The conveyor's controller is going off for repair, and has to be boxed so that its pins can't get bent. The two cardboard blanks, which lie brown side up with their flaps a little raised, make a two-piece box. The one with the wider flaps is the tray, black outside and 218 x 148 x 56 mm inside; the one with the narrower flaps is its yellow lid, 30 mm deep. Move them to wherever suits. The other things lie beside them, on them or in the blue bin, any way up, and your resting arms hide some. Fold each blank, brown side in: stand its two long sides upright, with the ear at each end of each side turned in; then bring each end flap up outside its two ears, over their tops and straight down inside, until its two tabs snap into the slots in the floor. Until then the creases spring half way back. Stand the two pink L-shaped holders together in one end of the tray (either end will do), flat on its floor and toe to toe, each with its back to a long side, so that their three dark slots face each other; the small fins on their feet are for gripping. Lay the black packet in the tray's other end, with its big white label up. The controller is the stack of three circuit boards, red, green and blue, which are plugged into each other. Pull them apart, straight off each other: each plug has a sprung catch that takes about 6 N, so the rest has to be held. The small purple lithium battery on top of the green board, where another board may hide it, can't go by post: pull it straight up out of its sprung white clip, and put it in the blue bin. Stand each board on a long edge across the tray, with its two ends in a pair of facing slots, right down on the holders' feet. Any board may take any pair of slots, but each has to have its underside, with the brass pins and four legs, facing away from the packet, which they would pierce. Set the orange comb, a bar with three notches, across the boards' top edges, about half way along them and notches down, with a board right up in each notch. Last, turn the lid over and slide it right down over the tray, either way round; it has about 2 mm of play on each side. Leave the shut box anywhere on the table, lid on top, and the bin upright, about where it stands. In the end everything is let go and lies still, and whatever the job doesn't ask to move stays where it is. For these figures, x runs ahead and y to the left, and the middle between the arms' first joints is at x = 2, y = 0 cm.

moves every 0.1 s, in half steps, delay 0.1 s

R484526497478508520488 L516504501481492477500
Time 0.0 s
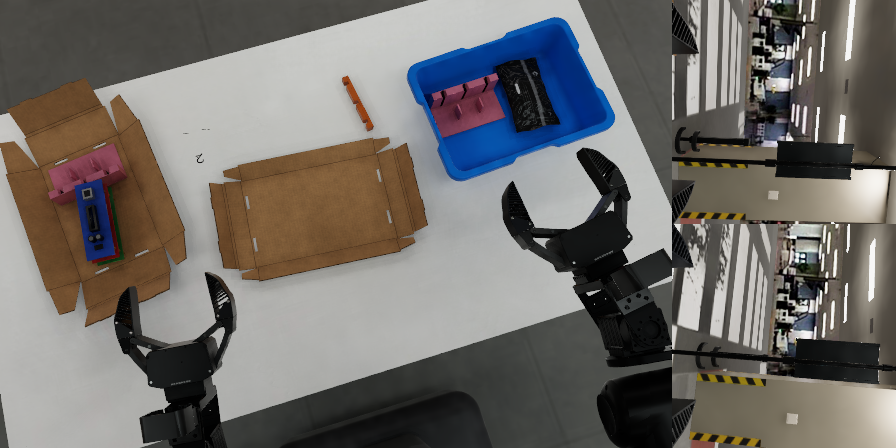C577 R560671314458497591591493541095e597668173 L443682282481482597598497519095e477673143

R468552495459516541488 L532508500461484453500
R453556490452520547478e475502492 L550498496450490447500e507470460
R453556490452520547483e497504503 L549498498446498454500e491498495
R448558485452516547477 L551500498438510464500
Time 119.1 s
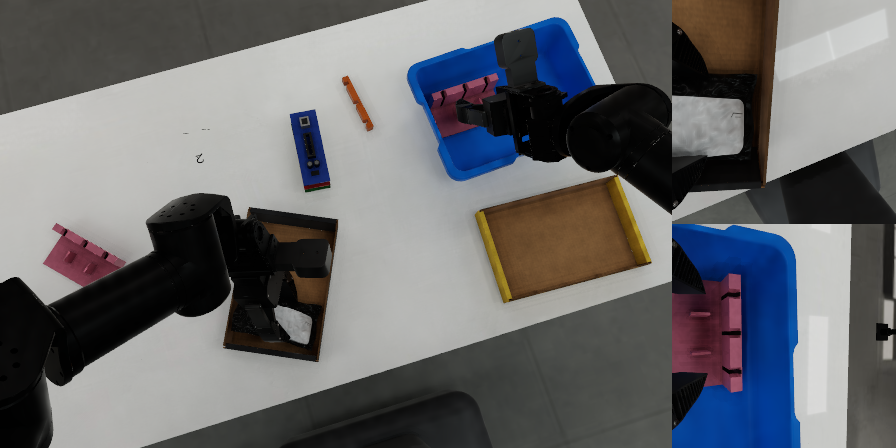C577 R560735361482582554595500532063e615648267 L477748266527587459487461409064e421639238

L501510496
L501506498
hold
hold
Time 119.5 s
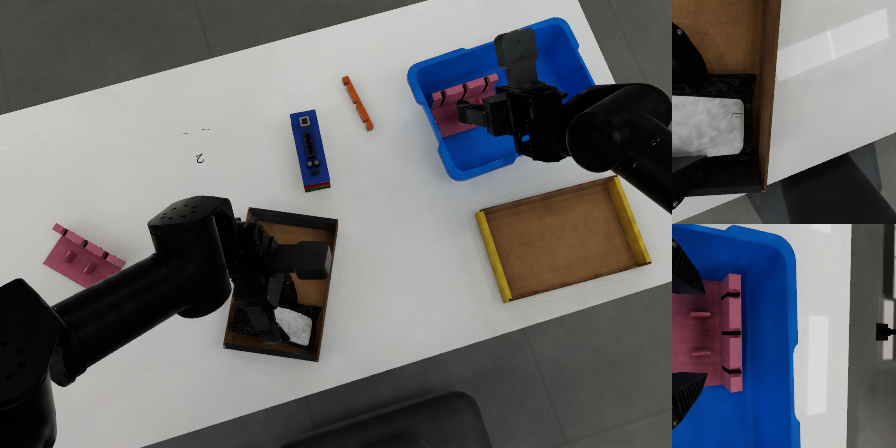C577 R560735361482582554595500532063e615649267 L477749266527587459487461409064e422640238

hold
R497526508 L501500498500498500514
R495554515 L501500498500498500512
R496562511 L501500498500500500509
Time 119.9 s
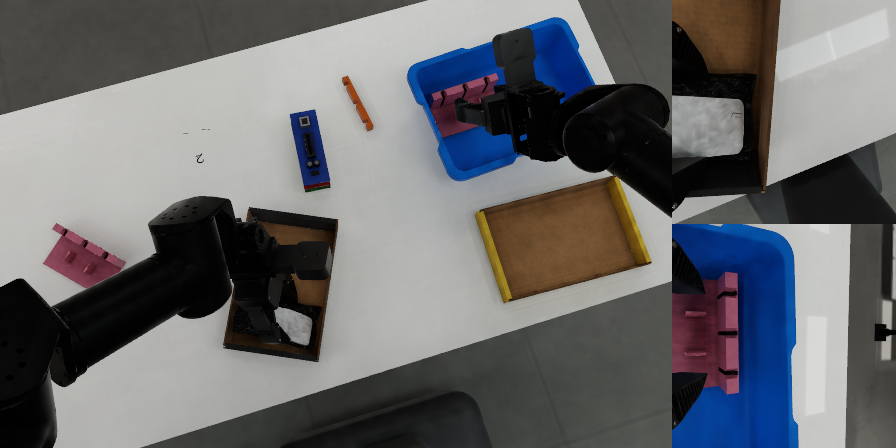C577 R559738362482582554595500532063e613650268 L477749266527587459487461409069e422640238

R501554511
R502538511 L492474512
R502528507 L484450522
R502520507 L480444533
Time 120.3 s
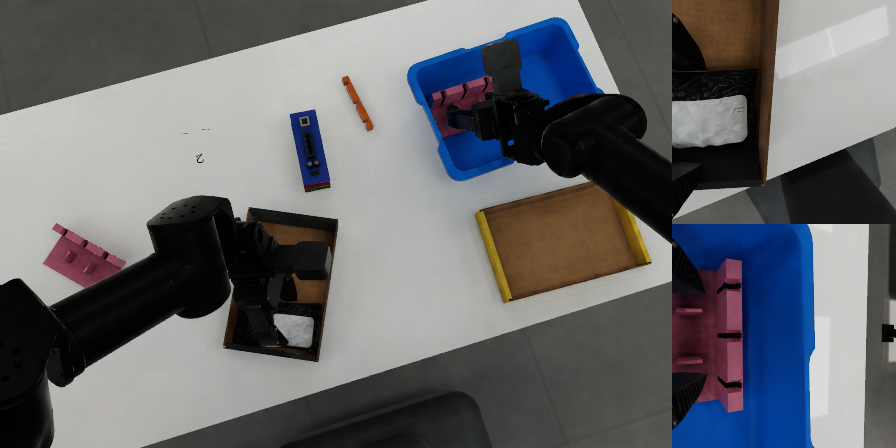C577 R558748365482582554595500532063e606654269 L475745267526587458487460409075e421638238

R501512503 L490464524
R502504501 L492472518
L490470516
L491468520
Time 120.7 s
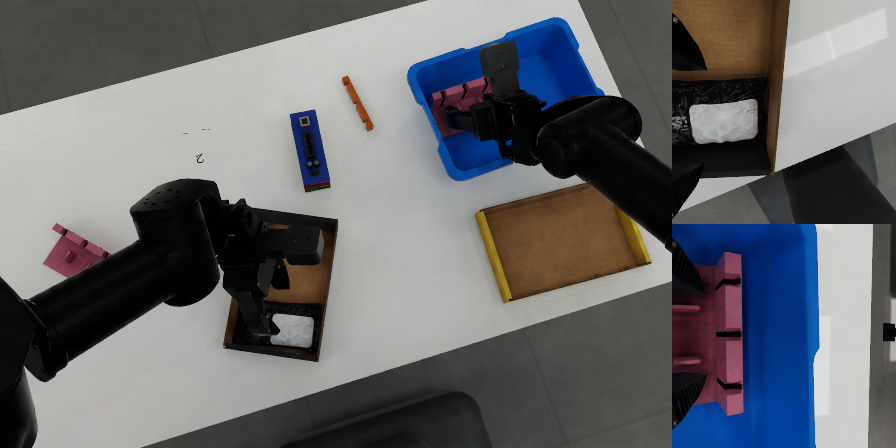C577 R558749365482582554595500532063e604654270 L474739270526587458487461409075e419634238

L493474515
L494480513
L494482511
L496482511
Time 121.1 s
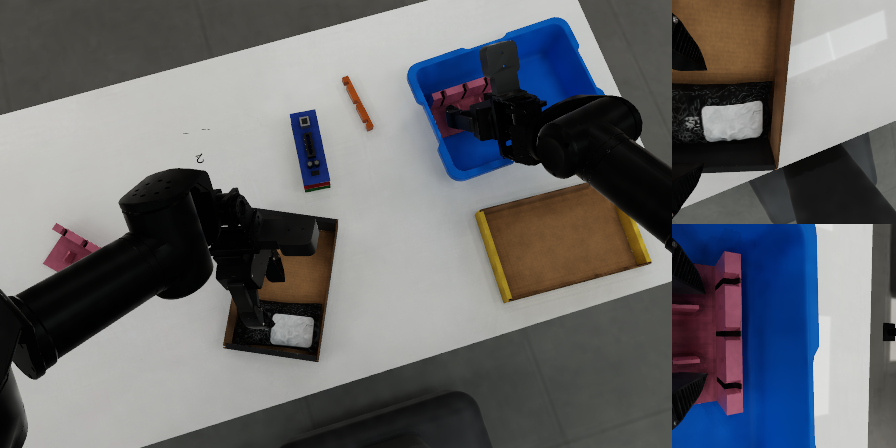C577 R558749365482582554595500532063e604654270 L472735272526587459487461409075e418632238

L496482511
L496484511
L497486509
L497492508
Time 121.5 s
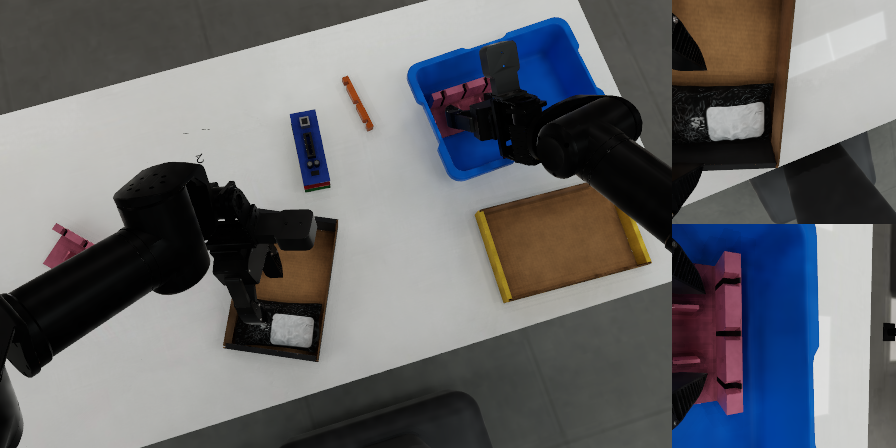C577 R558749365482582554595500532063e604654270 L472732273526587459487461409075e417630239

L499494504
L499496504
L499496504
L499496504
L499496504
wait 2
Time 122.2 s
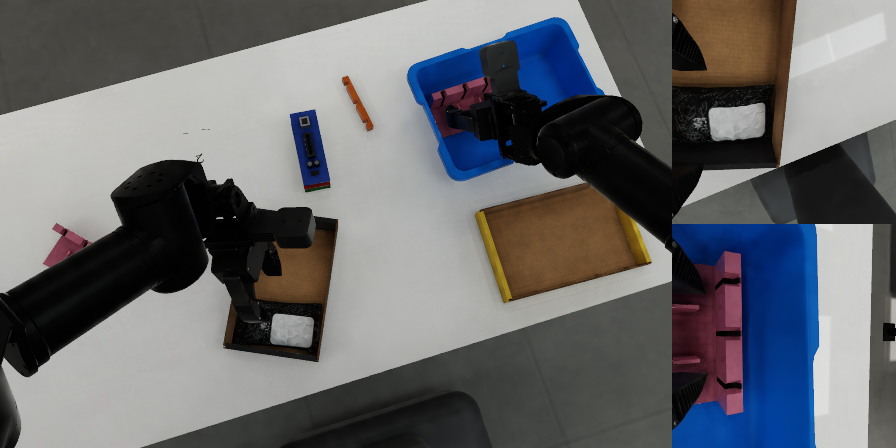C577 R558749365482582554595500532063e604654270 L471731274527587459487461409075e417630239

hold
R500500500498500499468
R500500500498500499468
R498500499500500500475
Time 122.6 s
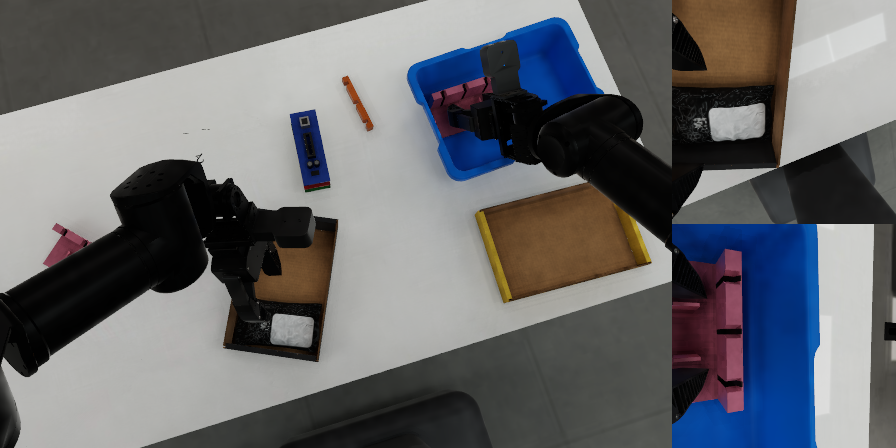C577 R559749365482583554595500531051e604654270 L471731274527587459487461409075e417630239

R497502497500500500487
R497502497500500500487
R497502497500498500487
hold
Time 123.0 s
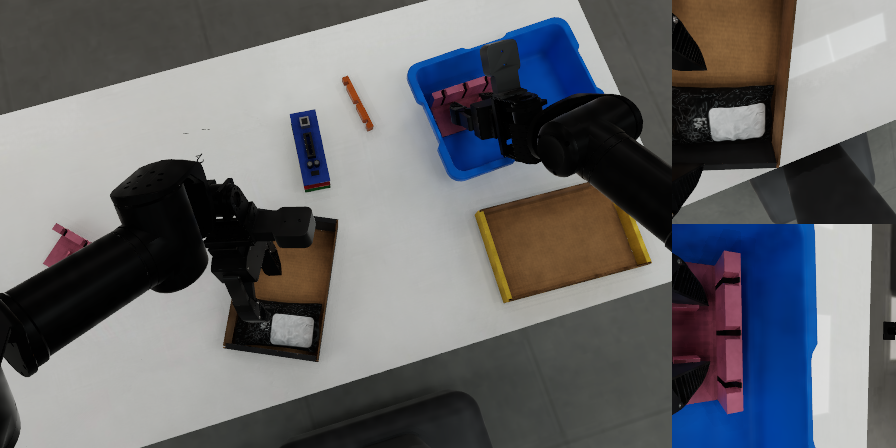C577 R559749366482582554595500531045e604654270 L471731274527587459487461409075e417630238

hold
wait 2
R501470498 L453502509506482496500
R501438498 L403502520511462491500
R501412511 L373504520513452492495
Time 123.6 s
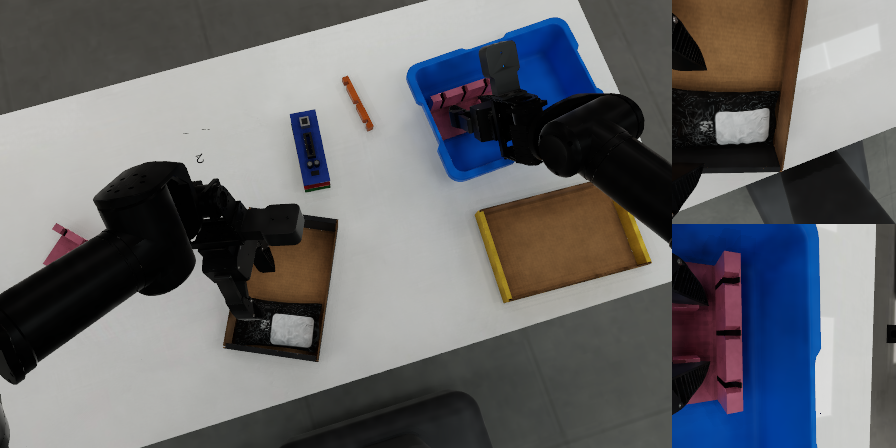C577 R558745363482583552595500533045e607652270 L462731277534588467498466406075e412629232

R501406515 L382504517515452492495
R486410504502496501490 L382506517516450495493
R473414493501488503490 L380508518515448499495
R434434465503476505490 L382508517515448501495
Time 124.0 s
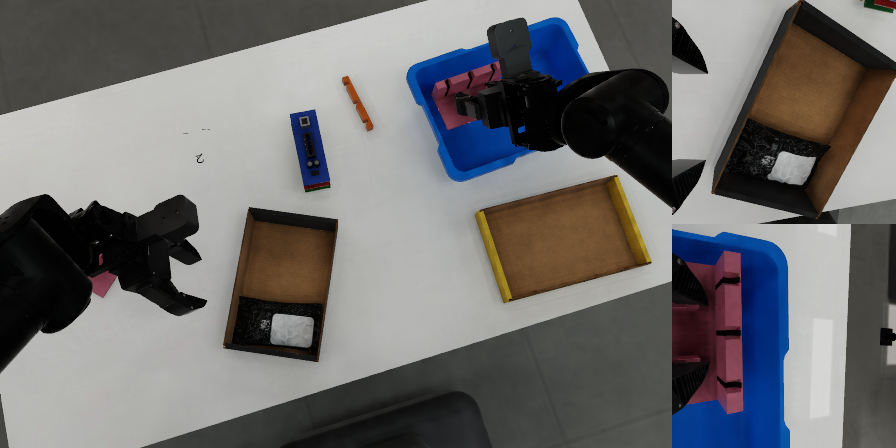C577 R555729361479584551593501537045e613647270 L437732281545589493531477408069e400628216

R409456439503466503490 L382508519514448503500e476512433
R388478420501462504490e496514492 L378510516513448504500e482514441
R392484421501464503490e487522496 L380512516513448506500
R387486424501466504490 L378516516509448510500
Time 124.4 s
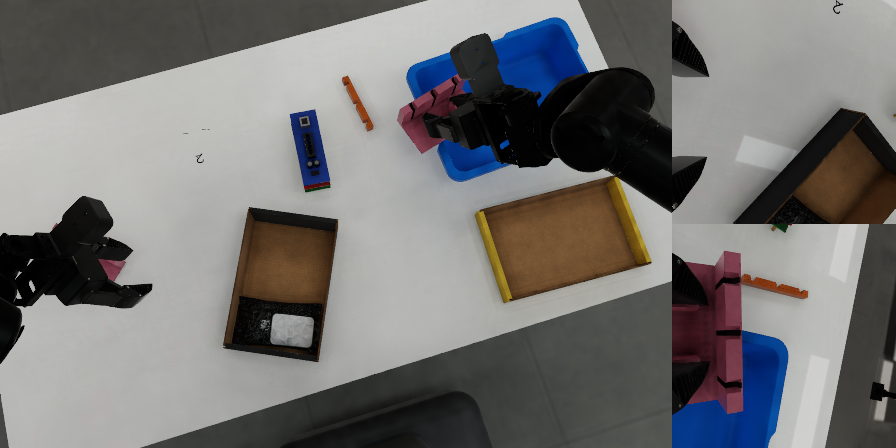C577 R538725348468583545583502556045e614647269 L416732286541590516560486421066e396629205

R385486423501466504490 L378516516509450511500
R387492422501466503490 L379522514509454511500
R385492423503466503490 L379526514508456513500
R387496424503466503490 L430520506504474508500
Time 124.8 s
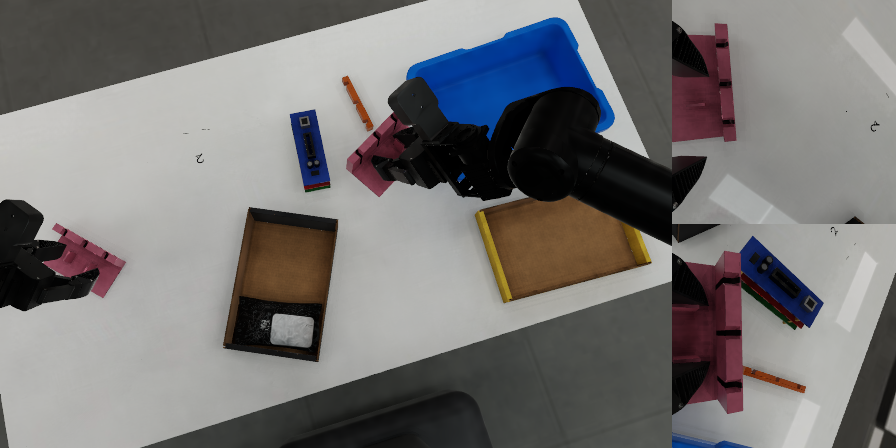C577 R513724329455583534564504577045e607651270 L387736291522590537587499450066e395630201

R387498422501466503490e442528508 L485510501501494503500
R389500422502466501490e436528508 L506506500
R385502421503466503490 L504504499
R388508424504466501490 L503504497
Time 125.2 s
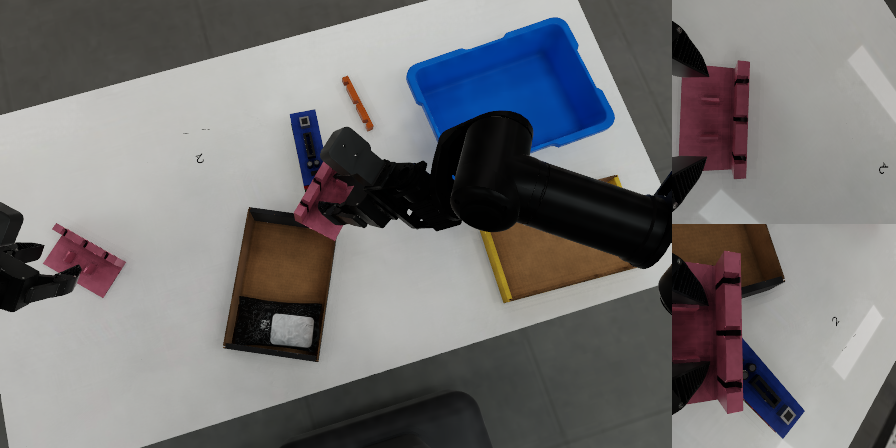C577 R490726312447582522543503590045e595656272 L385736291520590538588500453066e395631201

R390514425504466501490 L503504499
R395530429504462499490 L503504499
R401546431504460499490
R444530466504478499490e448508497
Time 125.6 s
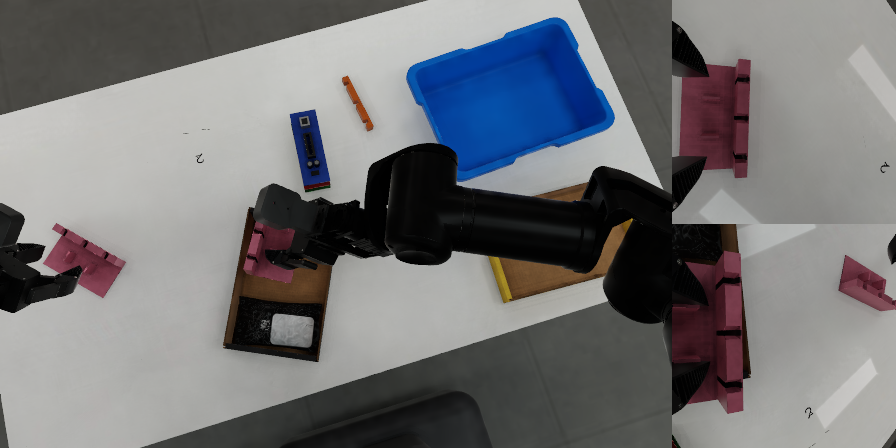C577 R468732295442581508516502599045e582658274 L385737291520590538588500453066e395631201

R485508499e484506497
R501496515
R499494510
R500494513
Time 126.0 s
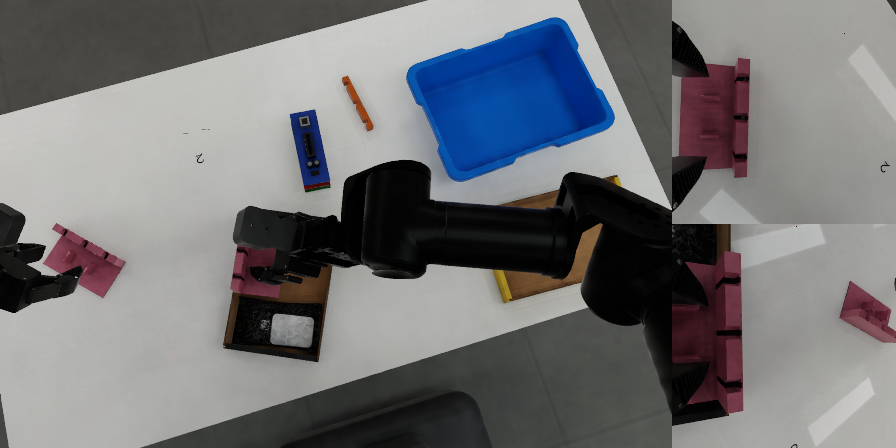C577 R466734293443582507513501599045e577658274 L385737291520590538588500453066e395631201

R498494512
R499496510
R500498506
R501498504
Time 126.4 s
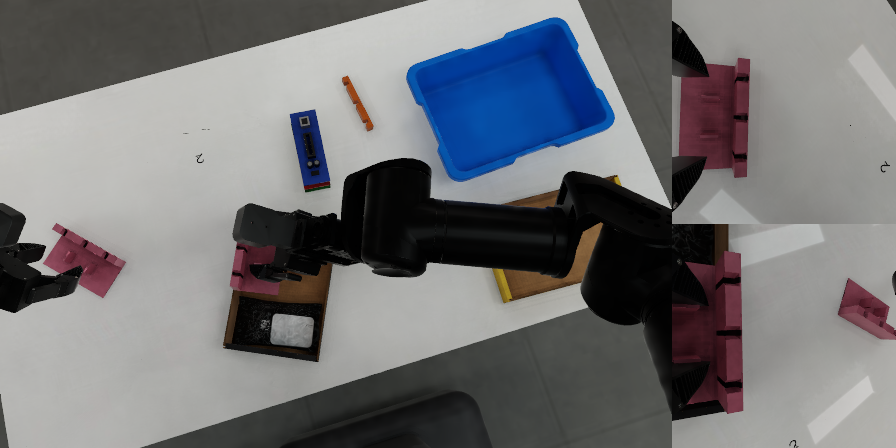C577 R466733294443582507514501599045e577658274 L385737291520590538588500453066e395631201

hold
hold
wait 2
R506522502
R510544501
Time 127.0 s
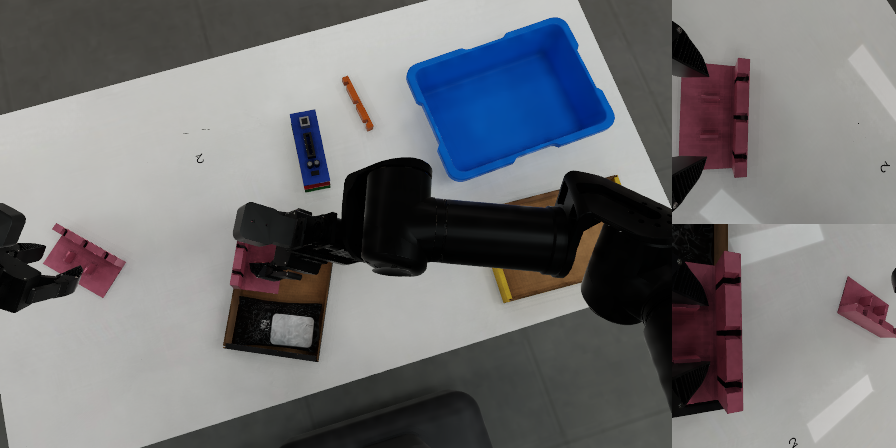C577 R466733295442581508514500599045e577659274 L385737291520590538588500453066e395631201

R514542496
R508538494
R510548495
R517556493498502493490
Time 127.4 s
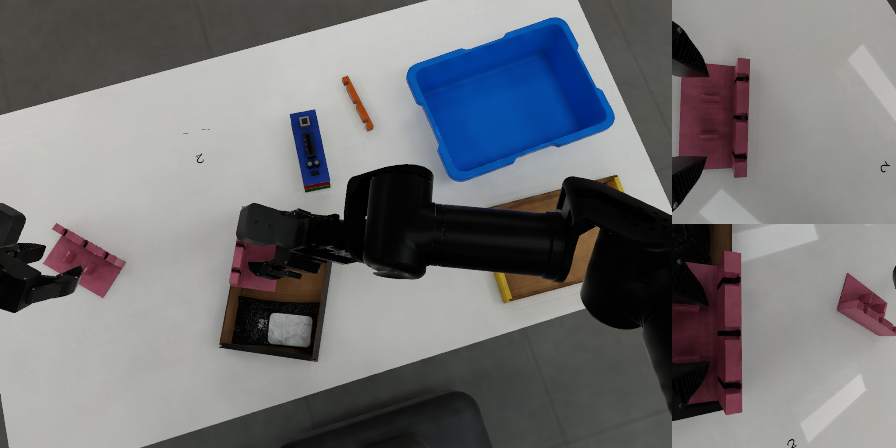C577 R465738296440580508514500599045e577660273 L385737291520590538588500453066e395631201

R520552492498502493490
R507528492
R492512493
R492514493
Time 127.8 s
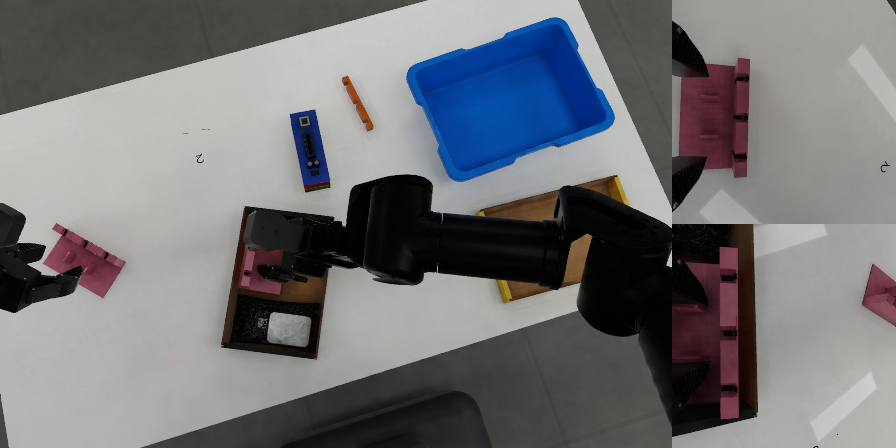C577 R467745296443581509515500599045e576662271 L385737291520590538588500453066e395631201

R492518493
R494516494
R496514494
R496516492
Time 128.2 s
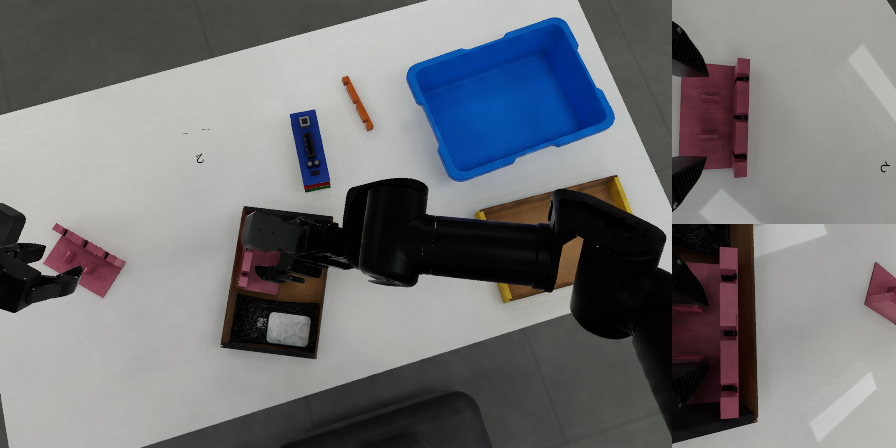C577 R466748296442581509515500599045e574662270 L385737291520590538588500453066e395631201

R498514493
R503514491
R507514492
R507514492
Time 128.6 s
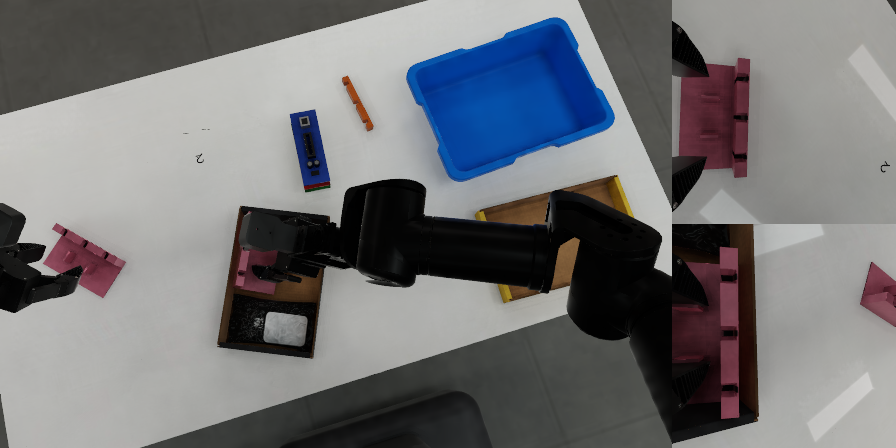C577 R465748296442581509515500599045e573662270 L385737291520590538588500453066e395631201

R507514492
R507514492
R508514490
R508514490
R508512490
R510508491496498492490
R510502491496498486490
R507502492496498482490
R500502494494498481490
R495502496494498481490
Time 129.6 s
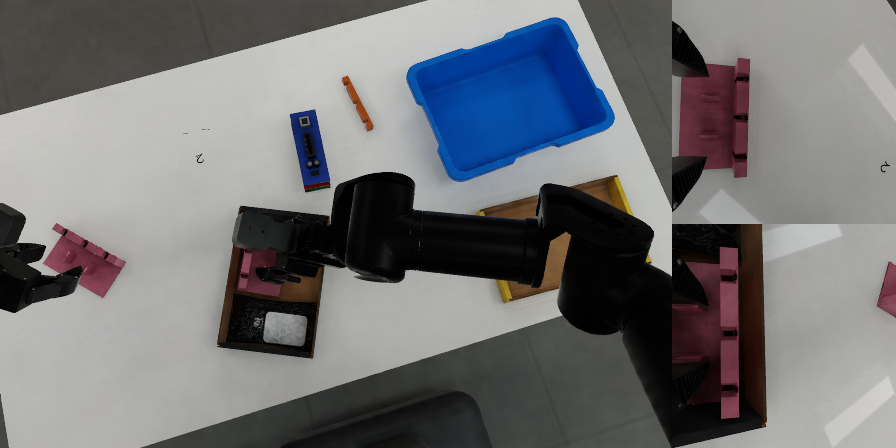C577 R467748295451587505514502599045e568660272 L385737291520590538588500453066e395631201

R494502498496496482490
R497502497496496482490
R499502497496498480490
R497500497498498489490
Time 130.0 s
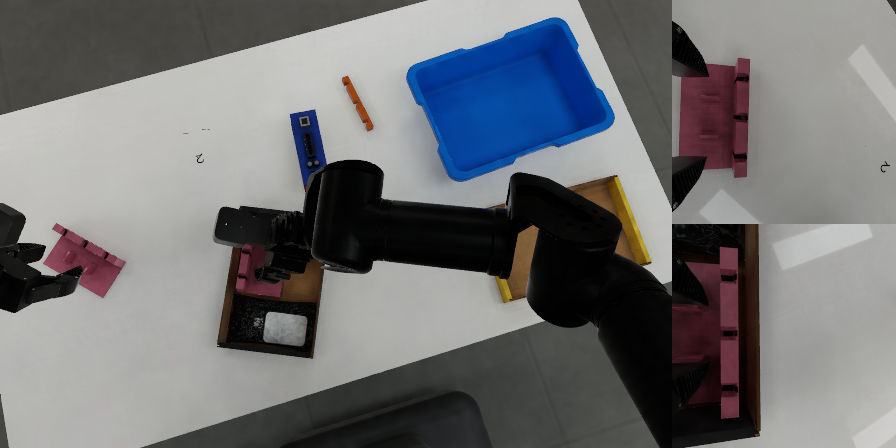C577 R466749295462592502512503599045e560657273 L385737291520590538588500453066e395631201

R497500497
R503504499
R503502499
hold
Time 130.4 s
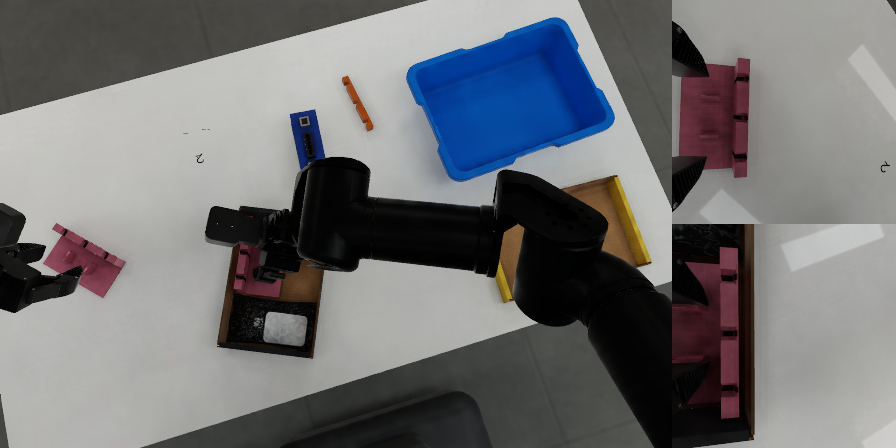C577 R466749294465594501512503599045e555655273 L385737291520590538588500453066e395631201

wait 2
R496502499
R491502501
R486502504
R484500503502500501490
R491504501
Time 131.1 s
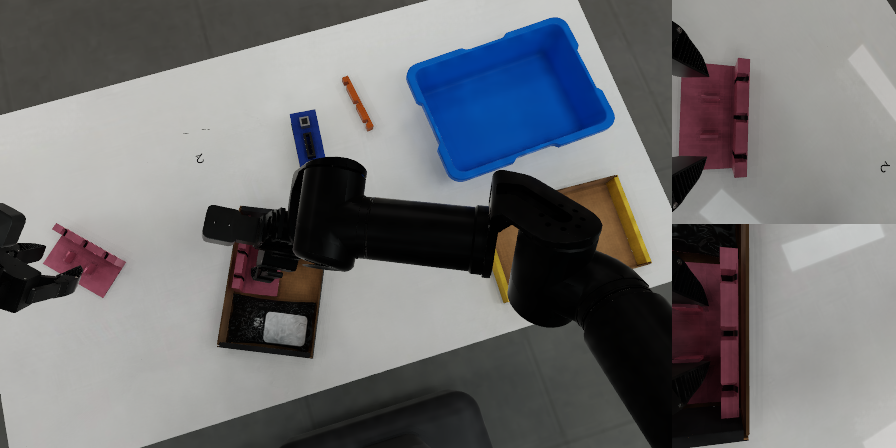C577 R464749295465594501512503599045e554655273 L385737291520590538588500453066e395631201

R494506500
R498506499
R497502497
R497502495
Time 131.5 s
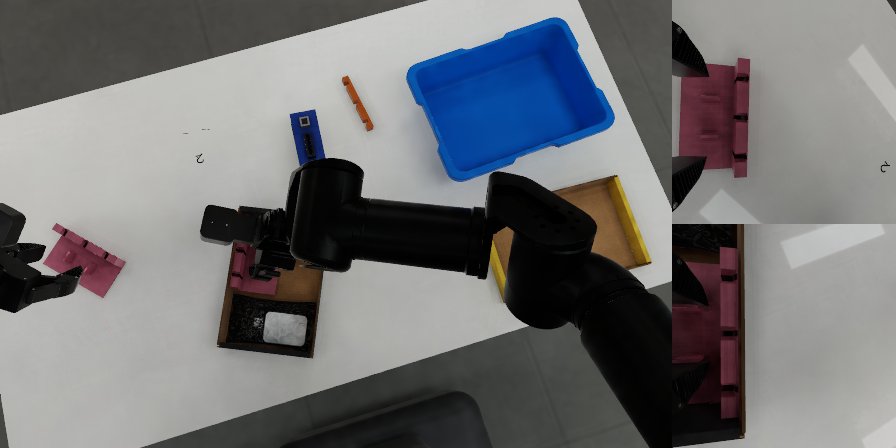C577 R464750296465594502512502599045e553655272 L385737291520590538588500453066e395631201

R497502495
R497502495
R497502497
R499500497
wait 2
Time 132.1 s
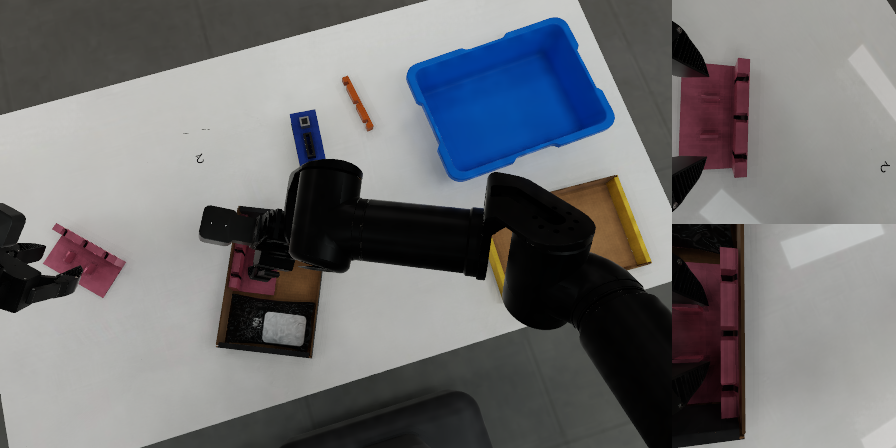C577 R463750295465594502512502599045e553655272 L385737291520590538588500453066e396632202

hold
R501500498500500500514 L504526506
R501500498500500500512 L509552511
R502500501500500500510 L512558508496500499500
L505552504
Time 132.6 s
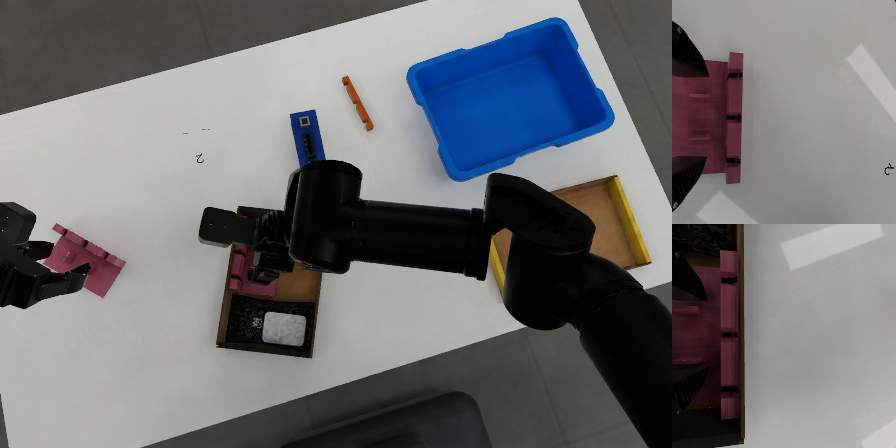C577 R463750295465593502512503599054e553655272 L386743293520590538588500452066e397635205

R506474502 L501538504
R508452501 L502530501
R504444506 L500520500
R501466503 L503512499
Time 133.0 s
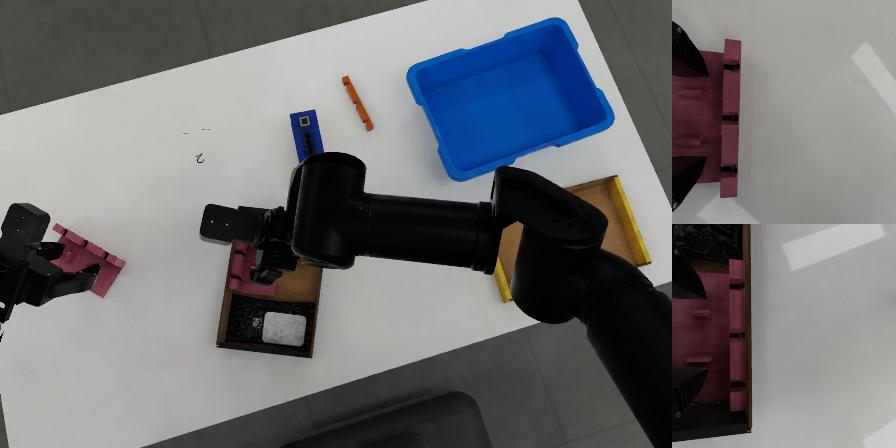C577 R465743295465594502512503599056e556654274 L387751294520591537588500453066e401640210

R501474503 L501504498
R504474501
R503472505
R501476504
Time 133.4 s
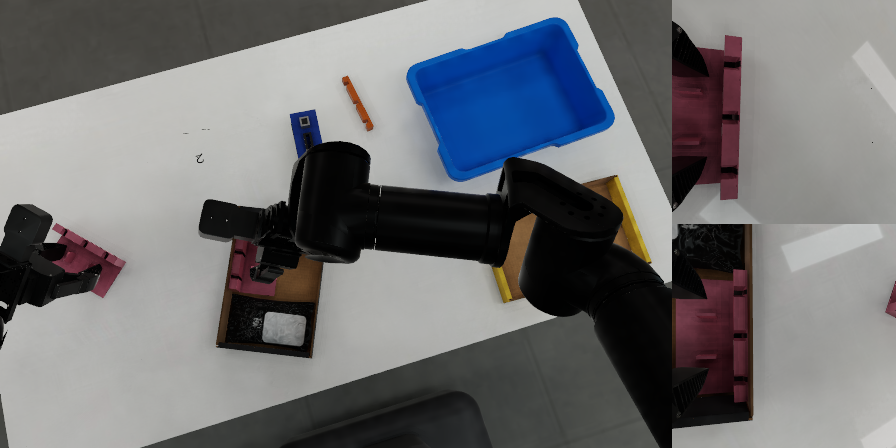C577 R466739294465594502512503599056e558653276 L387751294520591537588500453066e401640210

R501480503
R501482503
R501484503
R503484505e506484513
